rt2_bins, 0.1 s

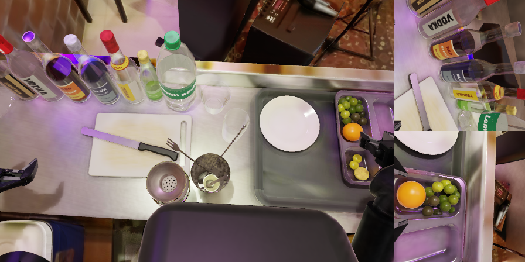R 370 -412 111, 64 3 -77, 7 -100 1, 54. L 260 440 194, 78 -27 -57, -37 -93 -6, 107. Camera 139 32 810, 29 2 -96, 7 -100 0

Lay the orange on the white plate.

0 135 131 122 130 128 127 128 128 128 128 128 128 128 0
